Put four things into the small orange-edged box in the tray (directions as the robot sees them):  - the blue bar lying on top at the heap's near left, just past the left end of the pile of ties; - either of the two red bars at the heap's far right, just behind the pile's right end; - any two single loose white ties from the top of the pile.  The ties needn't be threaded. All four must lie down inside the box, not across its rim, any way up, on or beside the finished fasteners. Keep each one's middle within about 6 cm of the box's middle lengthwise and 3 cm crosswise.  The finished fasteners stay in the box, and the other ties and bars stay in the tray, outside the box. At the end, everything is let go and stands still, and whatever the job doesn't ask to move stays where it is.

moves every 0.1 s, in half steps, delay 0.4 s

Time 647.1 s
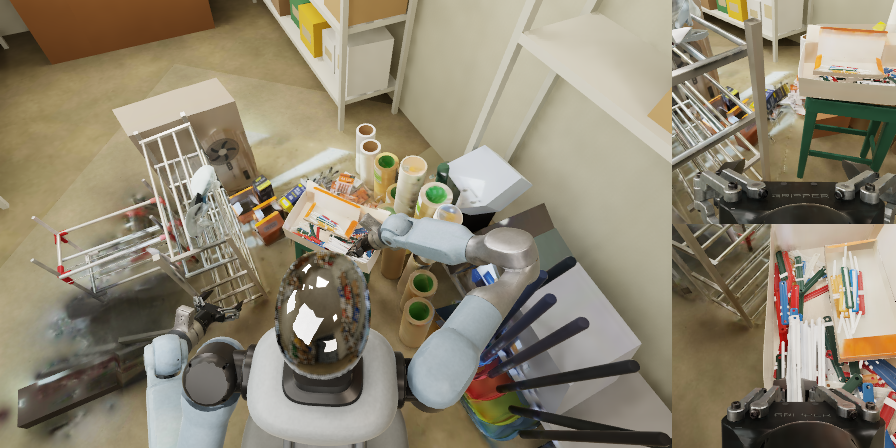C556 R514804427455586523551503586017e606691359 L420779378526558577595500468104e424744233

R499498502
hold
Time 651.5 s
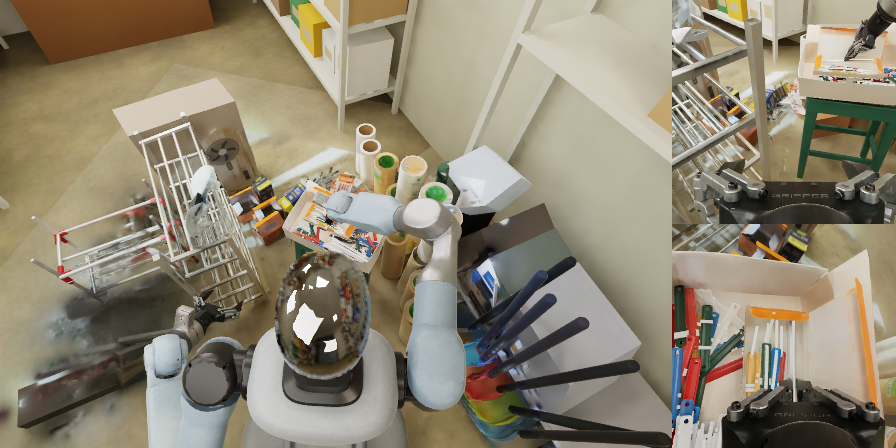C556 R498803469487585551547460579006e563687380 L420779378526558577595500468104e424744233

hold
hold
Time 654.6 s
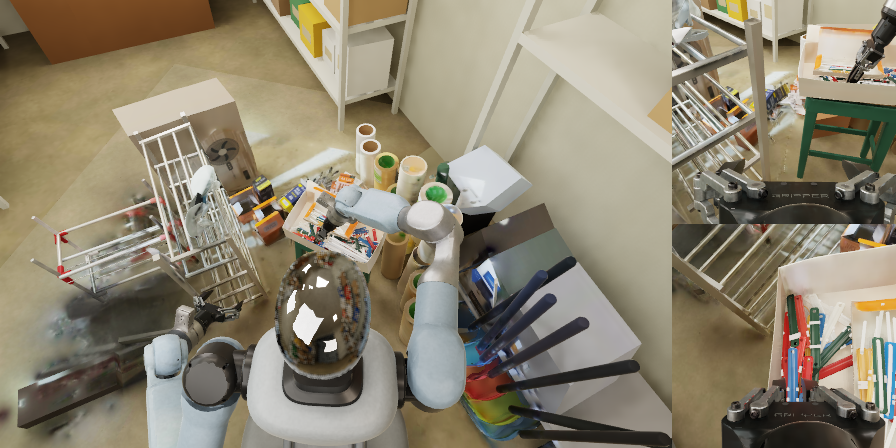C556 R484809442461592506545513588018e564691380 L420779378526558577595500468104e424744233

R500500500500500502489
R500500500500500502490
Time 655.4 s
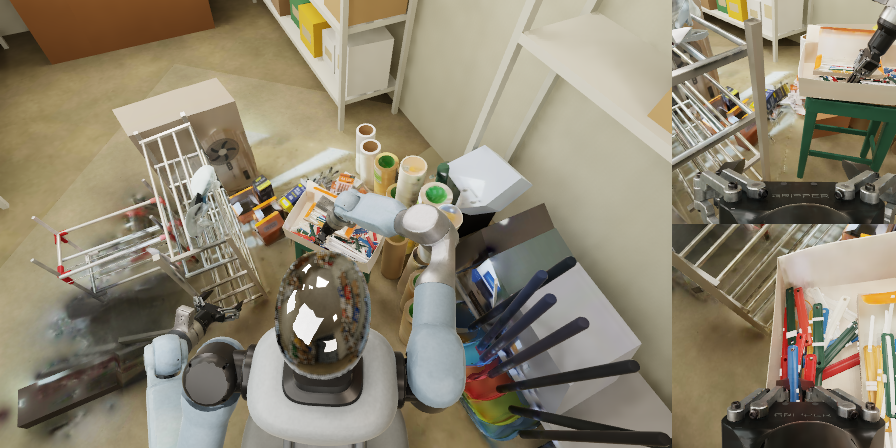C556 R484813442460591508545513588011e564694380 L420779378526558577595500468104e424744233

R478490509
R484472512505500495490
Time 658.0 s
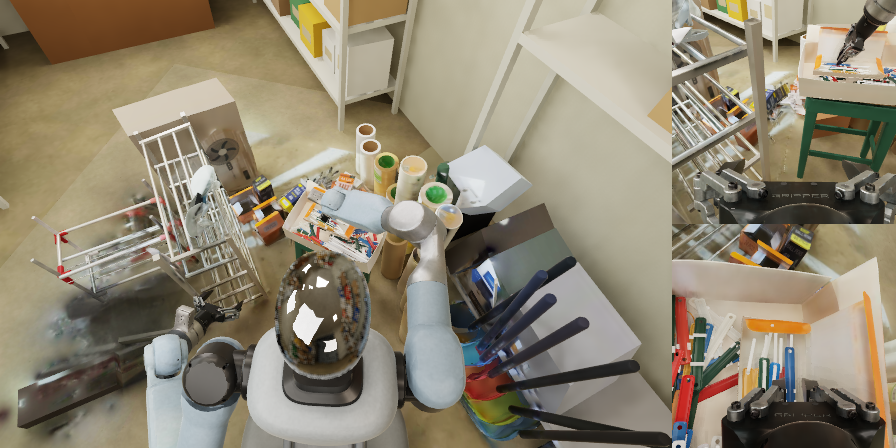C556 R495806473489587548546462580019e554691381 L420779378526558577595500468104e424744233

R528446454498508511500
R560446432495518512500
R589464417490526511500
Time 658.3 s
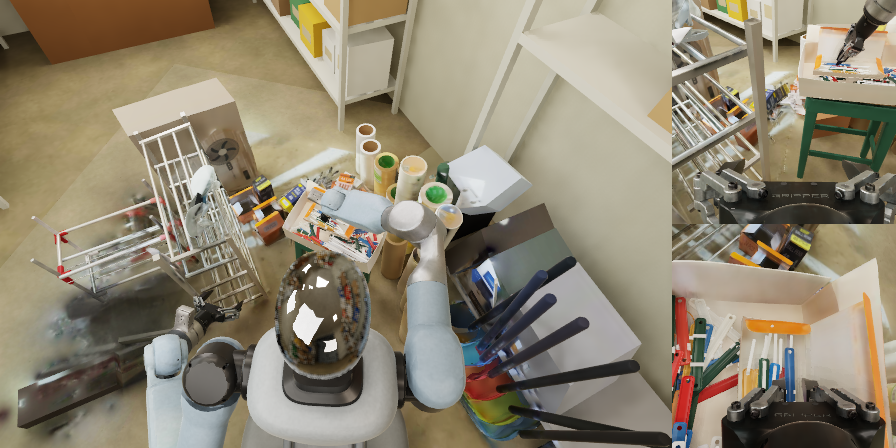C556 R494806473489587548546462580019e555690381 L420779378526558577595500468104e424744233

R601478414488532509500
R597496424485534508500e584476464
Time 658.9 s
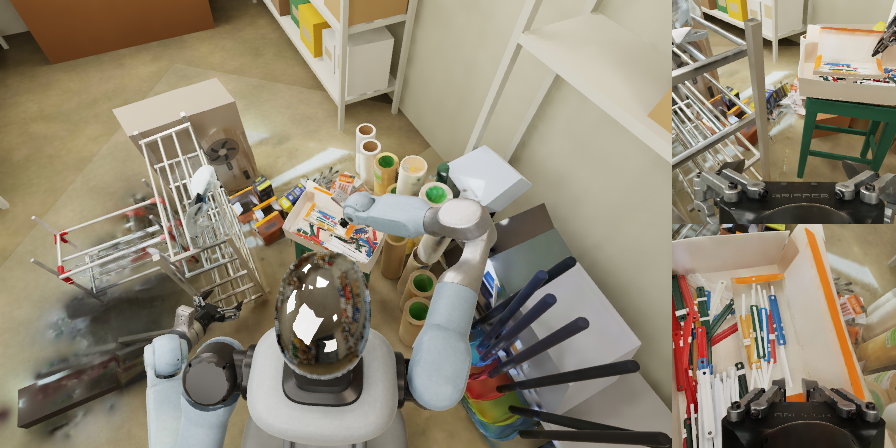C556 R515795455491589546567472568019e582680374 L420779378526558577595500468104e424744233

R544536477490526502500e496494501
R525518492497514503500e490484502
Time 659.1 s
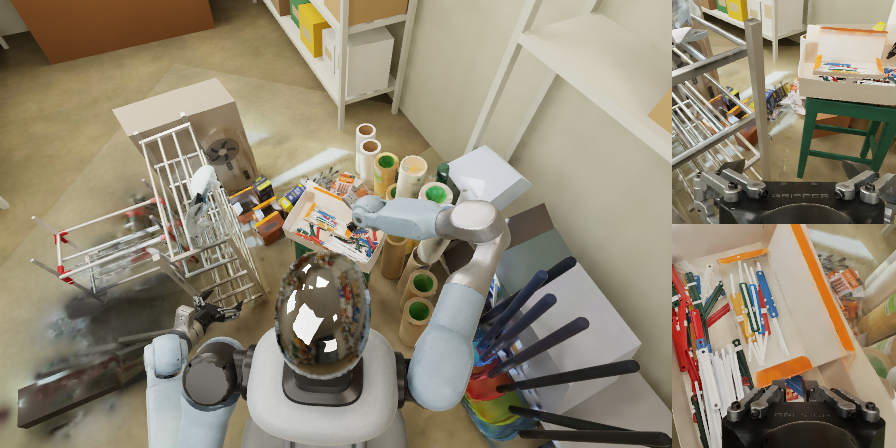C556 R523796450494590542577477560019e588679371 L420779378526558577595500468104e424744233

R515502501
R502496501
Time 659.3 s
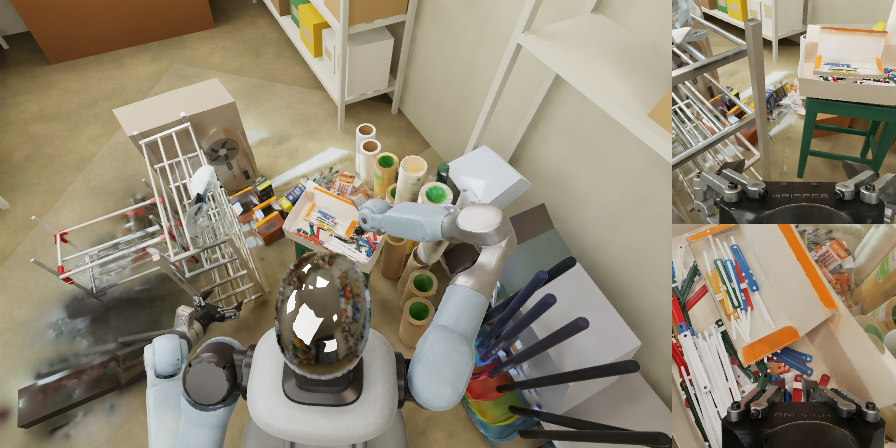C556 R530800446498593538584481551019e590680370 L420779378526558577595500468104e424744233

hold
hold
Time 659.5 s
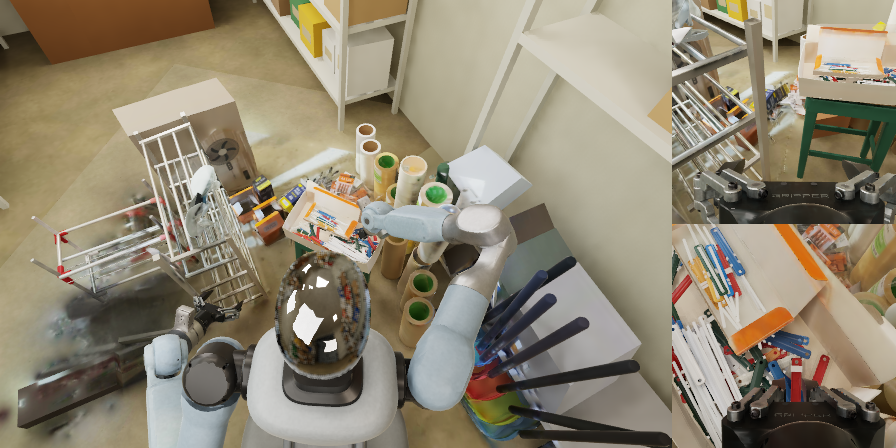C556 R534804444499594535588484545019e590680370 L420779378526558577595500468104e424744233

hold
R500514502
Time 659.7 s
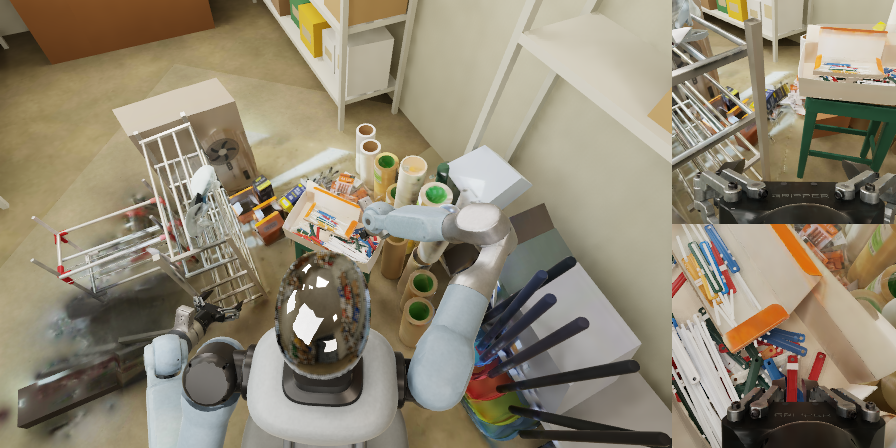C556 R535804444500594535588484544019e590679370 L420779378526558577595500468104e424744233

R501526506
R501532504e473500515
R503526503e469492516
R505510505500500498481
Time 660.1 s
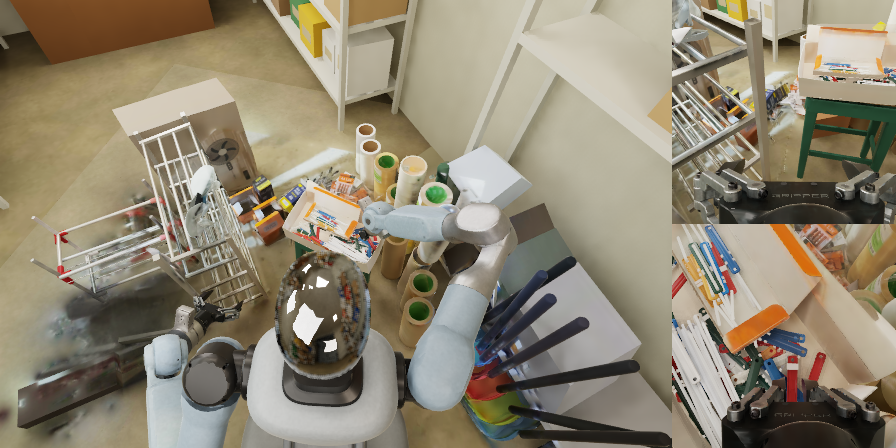C556 R534804444499593535588484544019e590679370 L420779378526558577595500468104e424744233

R505502503500500498481
R500500500500500498490
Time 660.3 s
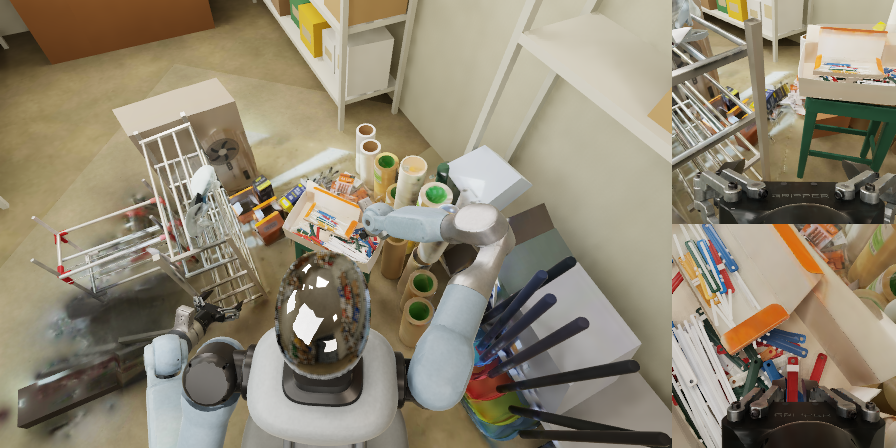C556 R534807444499594535588484544019e589680371 L420779378526558577595500468104e424744233

R500500500500500500490
R500500500500500500490
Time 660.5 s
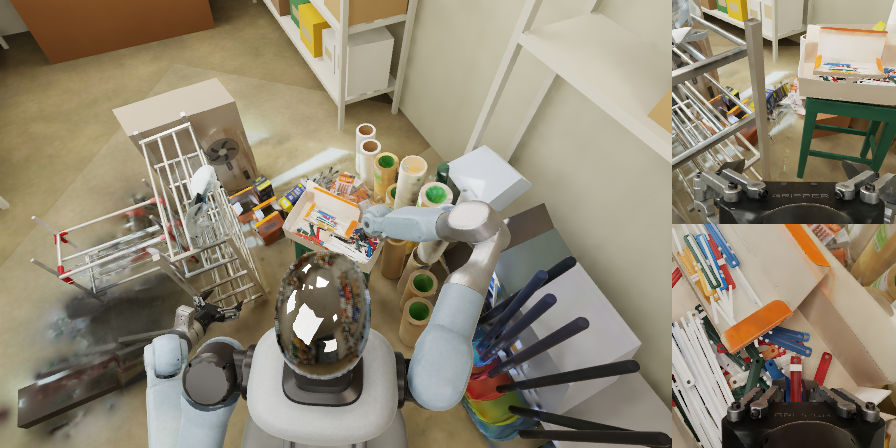C556 R534809445499594535588484544015e586679372 L420779378526558577595500468104e424744233

R497498507
R497498513
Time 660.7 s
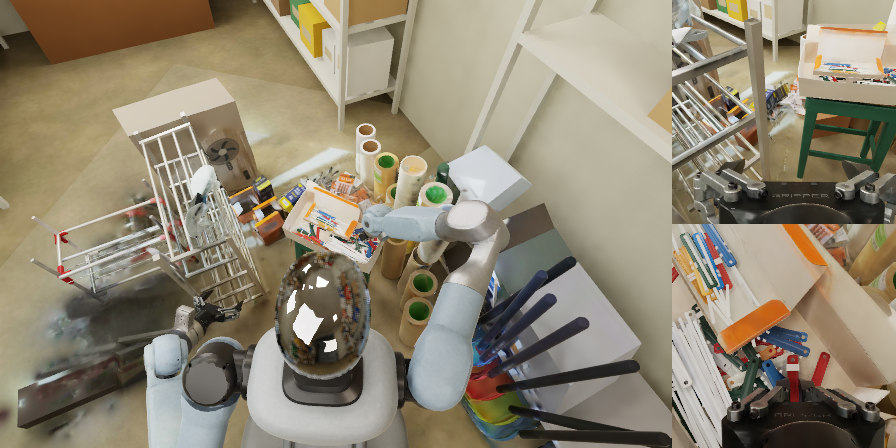C556 R535809445500594535588484544011e586679372 L420779378526558577595500468104e424744233

R493490516
R491484514e473476508
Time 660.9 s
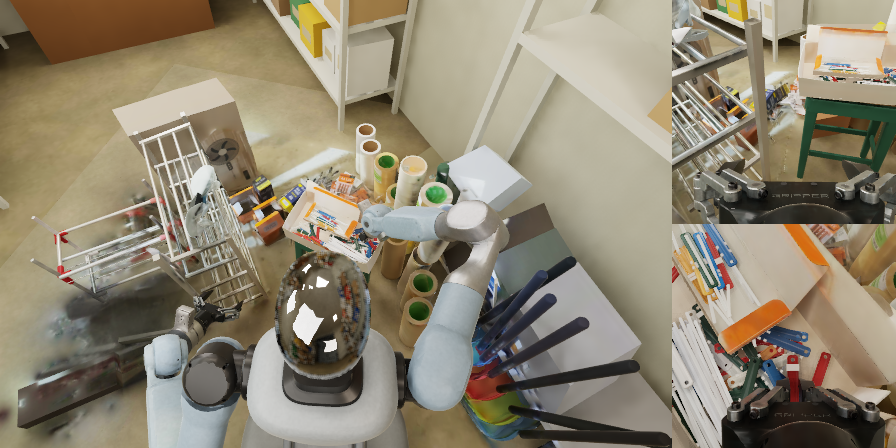C556 R534809445500594535588484544011e585679372 L420779378526558577595500468104e424744233

R491466512499500504490e482460500
R499450513497500507490
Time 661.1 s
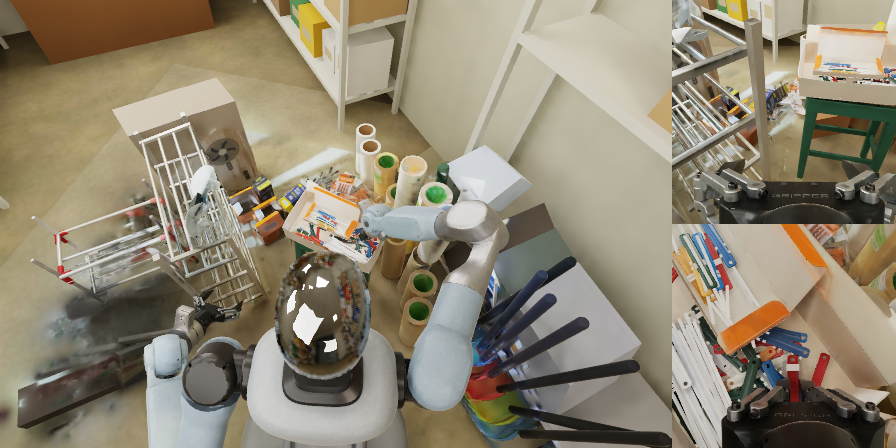C556 R535809446500594535588483544011e585679372 L420779378526558577595500468104e424744233

R504452507496500507490
R501460504497500507490
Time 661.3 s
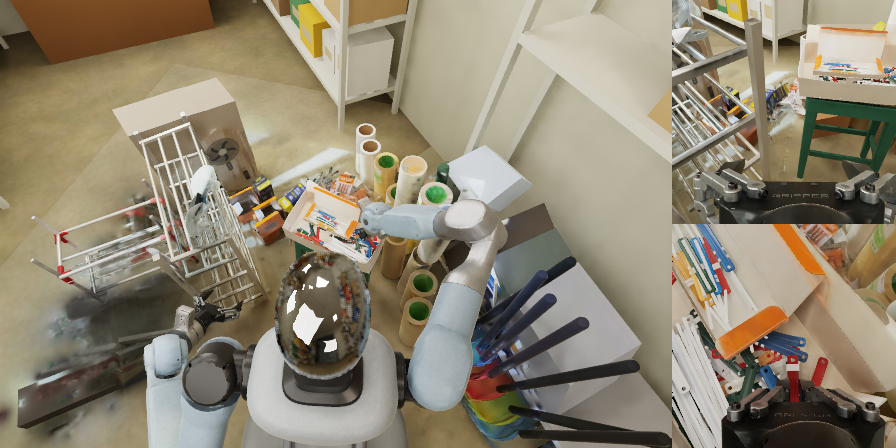C556 R534808447500594535588484544011e584678373 L420779378526558577595500468104e424744233

R499476504e495472495
R498490500e490480500
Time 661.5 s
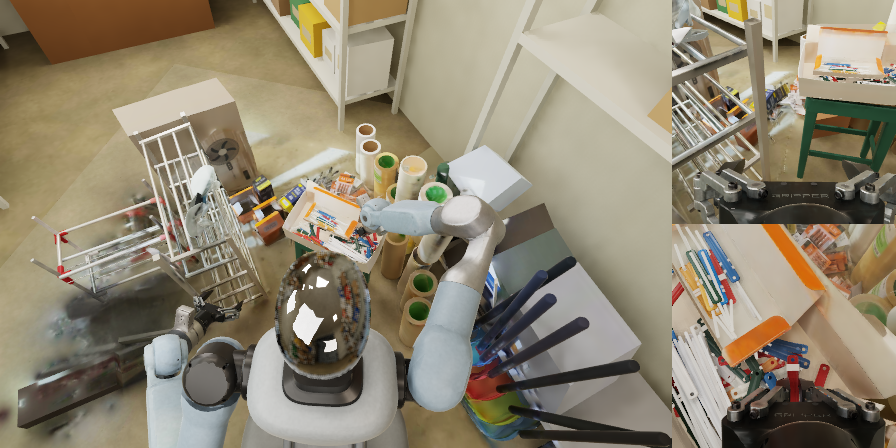C556 R533804448498594534589486544011e582674373 L420779378526558577595500468104e424744233

hold
hold
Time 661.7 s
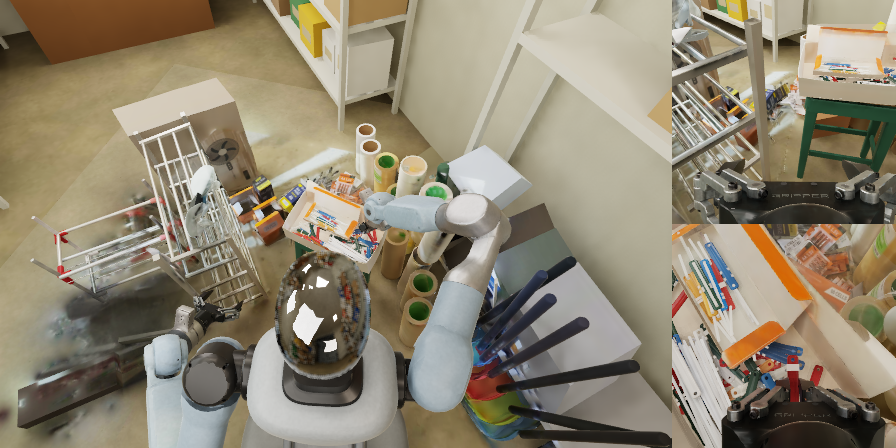C556 R533800448496595532589489544011e583671372 L420779378526558577595500468104e424744233

hold
hold
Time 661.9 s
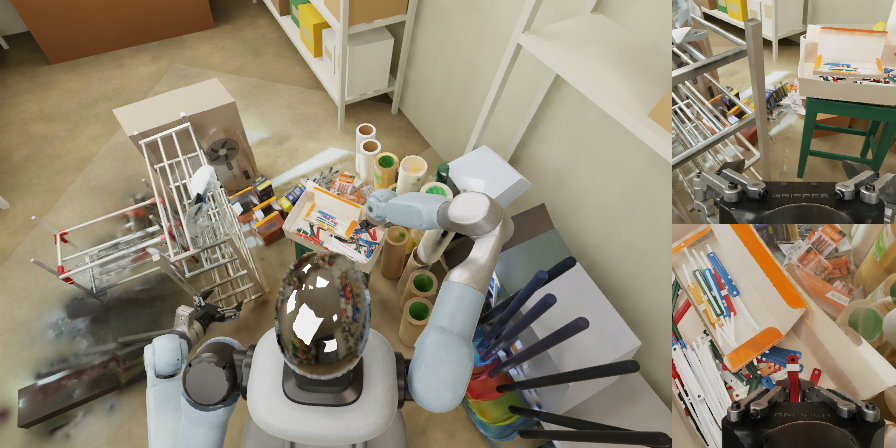C556 R533797449494594533589490544011e583669371 L420779378526558577595500468104e424744233

R490498502501492498490
R482496504505484495490
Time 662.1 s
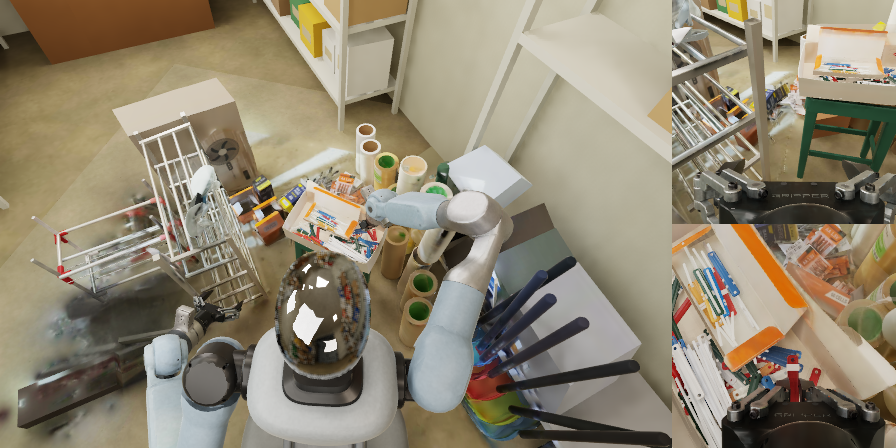C556 R533797448494594532589490544011e583668371 L420779378526558577595500468104e424744233

R460490512510468489490
R444488515515456484490e442474514
R415490532515456484490e421488523
R403496550514460482490
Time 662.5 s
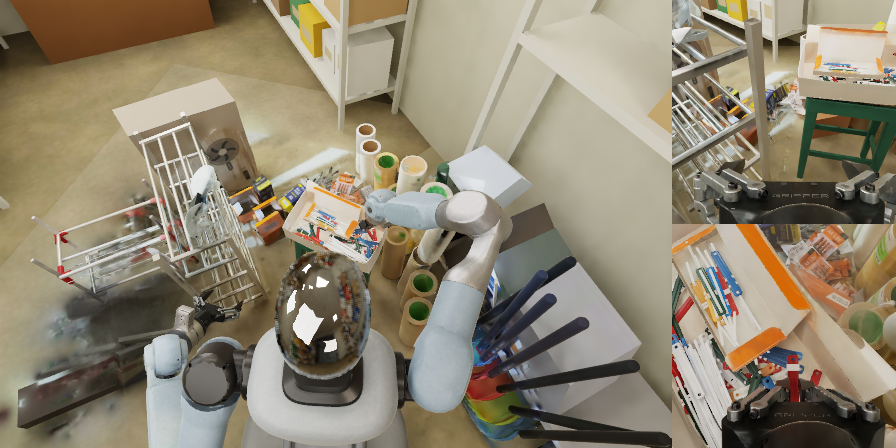C556 R532797449494594533587488547011e582668372 L420779378526558577595500468104e424744233

R396500564513466487490
R396502564511468487490
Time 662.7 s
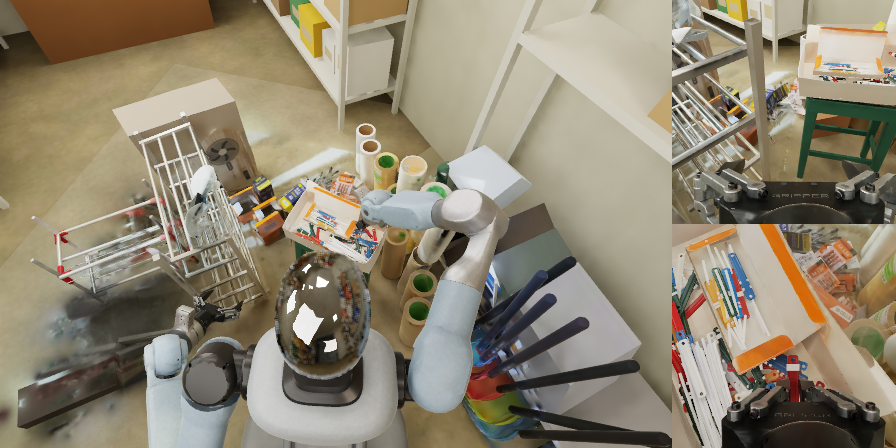C556 R527796450494593537579482558011e578667373 L420779378526558577595500468104e424744233

R439524556510482489490e449558520
R477546542508492492490e477570516
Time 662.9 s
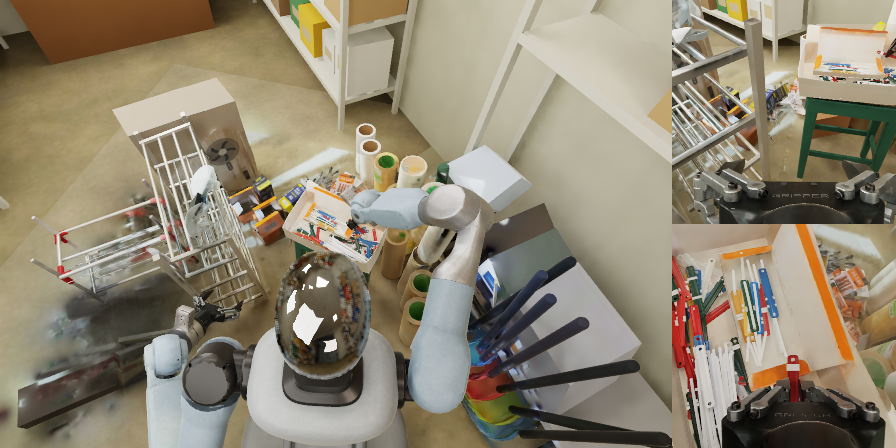C556 R519795454494591541568474569011e569666375 L420779378526558577595500468104e424744233

R504556524503500495490
R505546513501502498490
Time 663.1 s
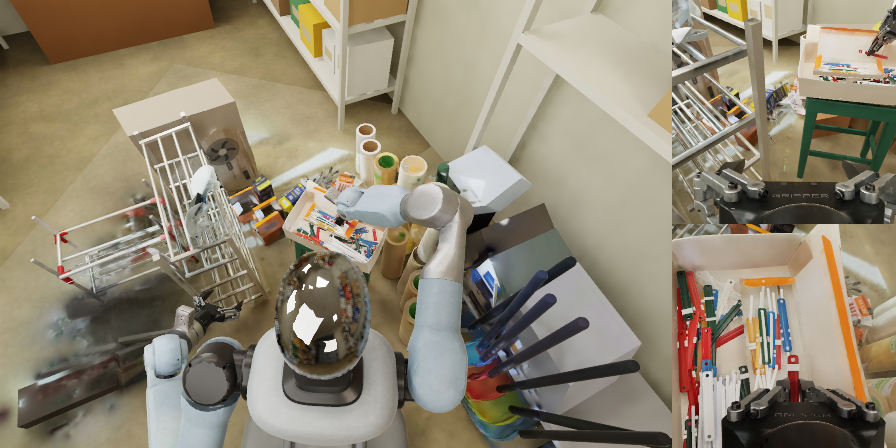C556 R507795460493590544557467576011e560668378 L420779378526558577595500468104e424744233

R506524509501502498514
R505510503501500498508
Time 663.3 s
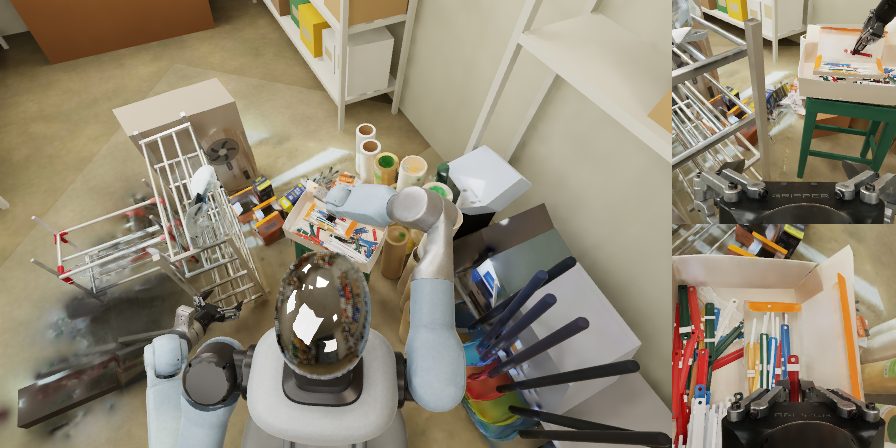C556 R502798466494588547550462578011e555673380 L420779378526558577595500468104e424744233

R499500502500500500505e510510500
Re512508499
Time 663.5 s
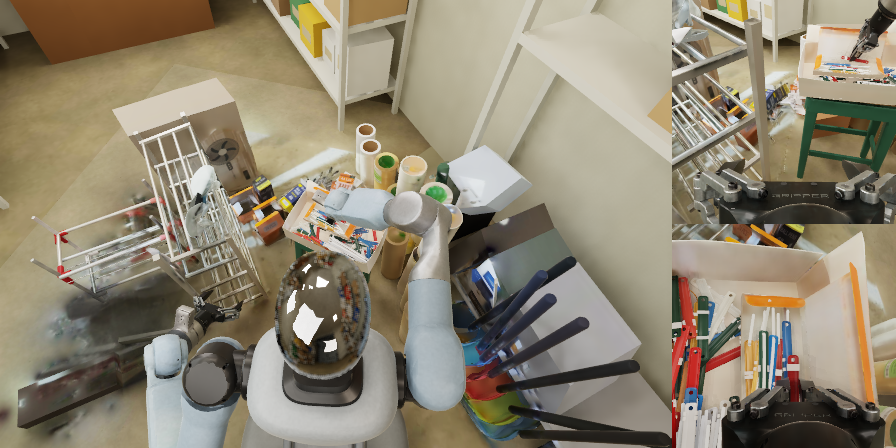C556 R502803467495588548550461577011e554679381 L420779378526558577595500468104e424744233

hold
hold
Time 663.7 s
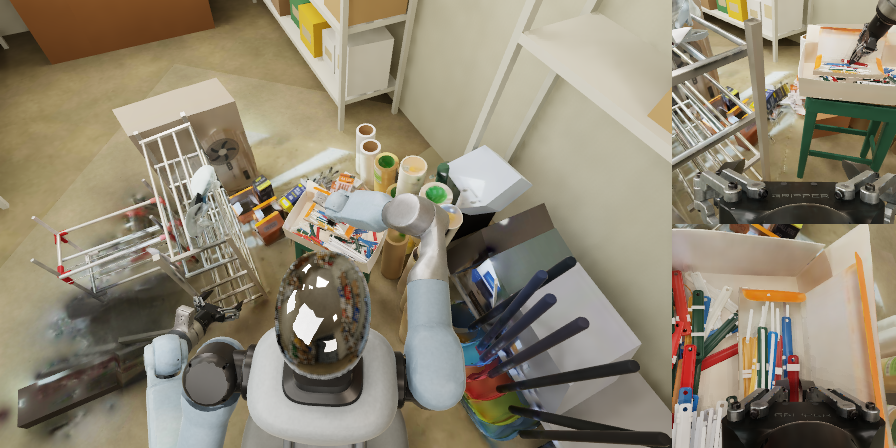C556 R503805468496588548550460577015e553681381 L420779378526558577595500468104e424744233

R500482490501498504500
R497464480500498508500
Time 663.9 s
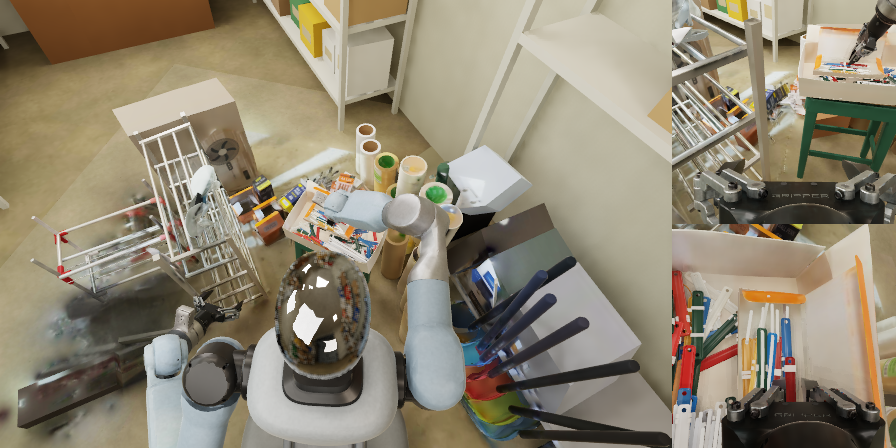C556 R503805468496588548549460577019e553681381 L420779378526558577595500468104e424744233

R518442455497496513500
R537430432494492518500
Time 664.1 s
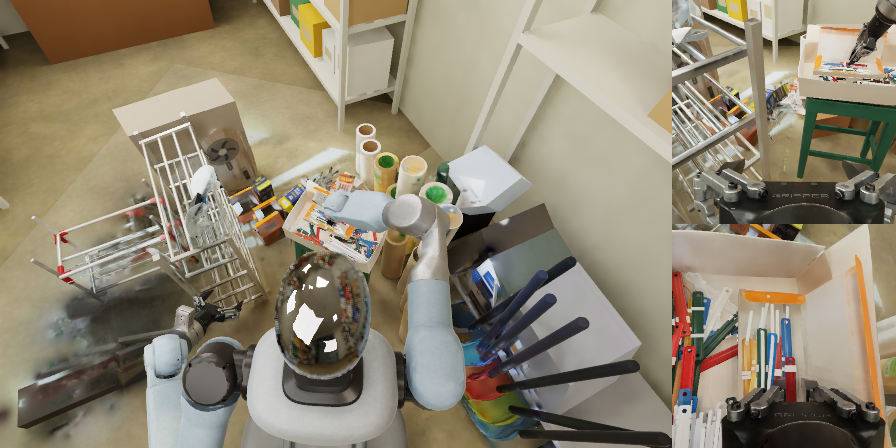C556 R503805468496588548550460577019e554681381 L420779378526558577595500468104e424744233

R567440418492490516500
R578454412492490516500
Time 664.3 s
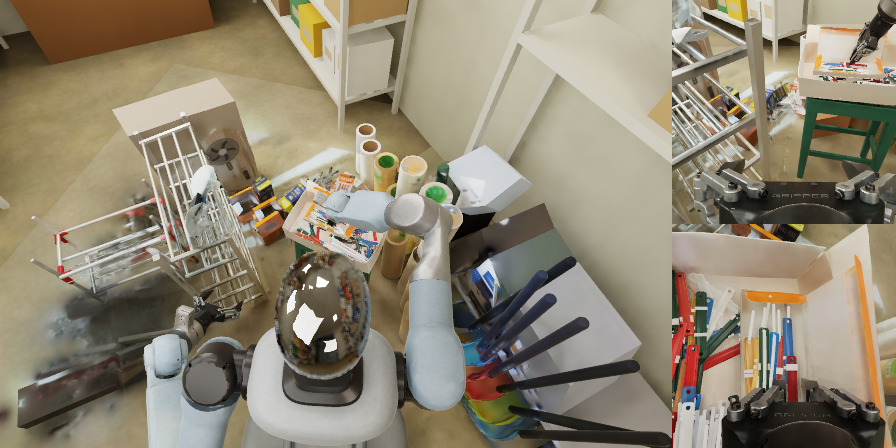C556 R503803467494588548550461577019e557679380 L420779378526558577595500468104e424744233

R565474427493494512500e595466451
R543482449494496508500e559478463
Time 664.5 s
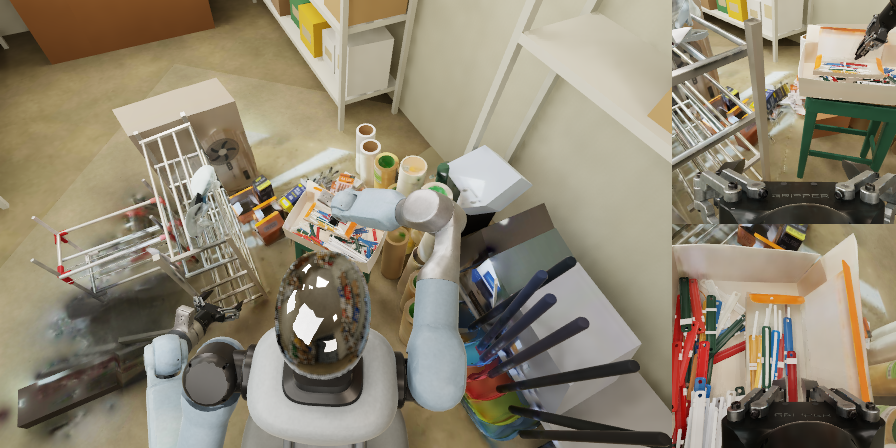C556 R505797462489588547551465579019e564673378 L420779378526558577595500468104e424744233

R512490472497496505500
R507496494
